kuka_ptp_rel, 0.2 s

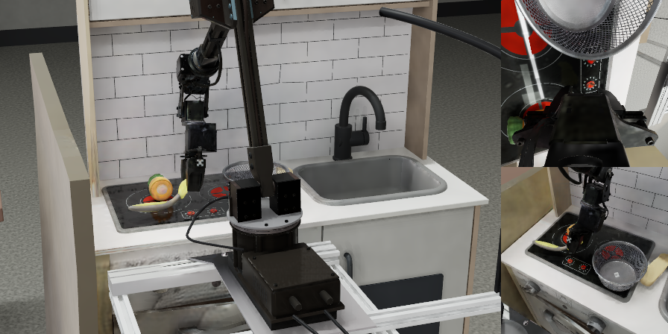R joints 2 17 22 10 71 88, 259 31 42, -36 13 -92, -93 2 37, 29. Camera -1036 367 577, 89 -30 -36, -32 -95 0

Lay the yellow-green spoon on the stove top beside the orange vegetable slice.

PTP_REL {A1 -0.05, A2 0.83, A3 0.46, A4 0.00, A5 -1.33, A6 -0.46}
GRIP(0.0)
